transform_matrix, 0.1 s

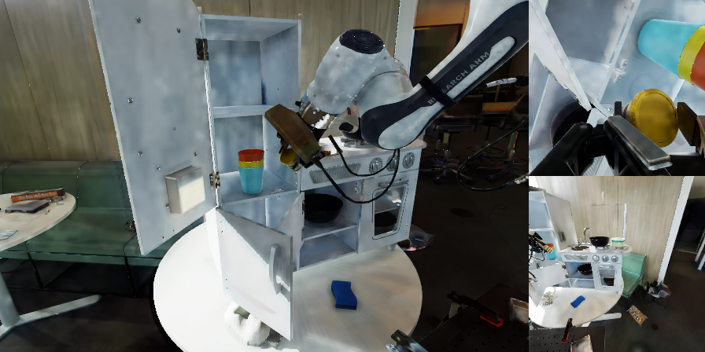R 545 175 36, 68 -3 -73, 70 30 65, 54. Camera -43 549 218, 85 -43 -31, -46 -89 -3
matrix: -0.198 0.704 0.682 0.545 0.955 0.297 -0.029 0.175 -0.223 0.645 -0.731 0.036; gripper: 0.054

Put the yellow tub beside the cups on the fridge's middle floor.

matrix: -0.178 0.702 0.689 0.557 0.969 0.248 -0.003 0.178 -0.173 0.667 -0.725 0.023; gripper: 0.014
